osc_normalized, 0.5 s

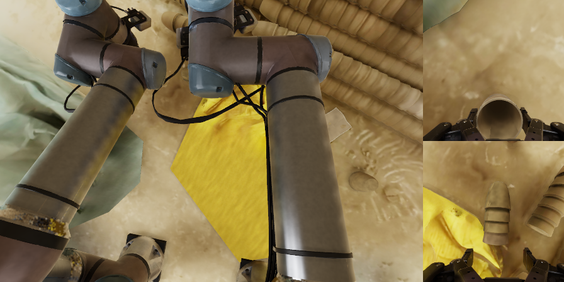R 671 33 130, 4 -1 -100, 98 20 3, 77. L 662 299 66, 0 -1 -100, 89 45 -1, 66. Camera 425 -35 744, 2 9 -100, 17 -98 -9

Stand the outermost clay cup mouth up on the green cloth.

[0.002, -0.004, -0.130, 0.002, 0.000, -0.009, -0.65, 0.001, 0.000, 0.007, 0.001, -0.004, -0.001, -0.73]
